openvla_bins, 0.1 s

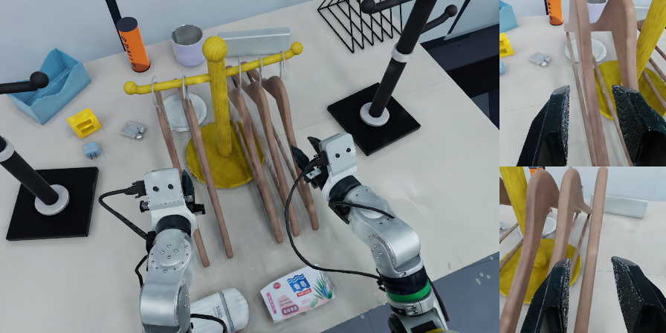R 95 -36 664, -48 -65 59, 87 -41 26, 31. L -126 16 621, -16 -65 74, 98 -17 7, 30. Camera 697, 0 -50 -86

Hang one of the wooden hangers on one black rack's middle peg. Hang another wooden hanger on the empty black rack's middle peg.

127 125 129 129 130 133 93 128 125 129 129 126 124 93
